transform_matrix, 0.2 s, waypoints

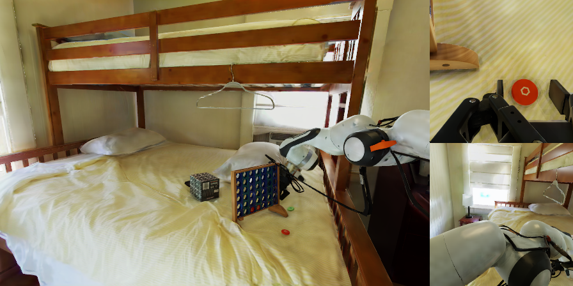R 723 -315 14, 32 48 -81, 93 -32 18, 57. Camera 181 592 522, 71 -67 -21, -68 -73 2
matrix: 0.175 0.930 0.323 0.723 0.813 -0.321 0.485 -0.315 0.555 0.178 -0.813 0.014; gripper: 0.057

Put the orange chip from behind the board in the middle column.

matrix: 0.175 0.931 0.320 0.722 0.815 -0.320 0.483 -0.316 0.552 0.176 -0.815 0.012; gripper: 0.004
